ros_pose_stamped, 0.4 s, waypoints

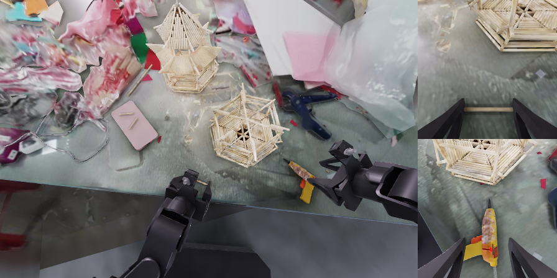R 445 -281 78, 36 45 -82, 78 -63 0, 53. L 423 12 13, 75 -26 -61, -33 -94 0, 57. Camera 330 -40 551, 37 5 -93, 6 -100 -3
right_pose: {position: {x: 0.4453, y: -0.2814, z: 0.0782}, orientation: {x: -0.861, y: -0.408, z: -0.273, w: 0.132}}
right_gripper: {position: 0.0531}
left_pose: {position: {x: 0.4226, y: 0.0116, z: 0.0127}, orientation: {x: 0.885, y: -0.150, z: 0.435, w: 0.071}}
left_gripper: {position: 0.0574}

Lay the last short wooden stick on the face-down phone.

right_pose: {position: {x: 0.4452, y: -0.2807, z: 0.0780}, orientation: {x: -0.860, y: -0.409, z: -0.275, w: 0.132}}
right_gripper: {position: 0.0545}
left_pose: {position: {x: 0.4356, y: 0.0320, z: 0.0519}, orientation: {x: 0.887, y: -0.146, z: 0.433, w: 0.068}}
left_gripper: {position: 0.0531}
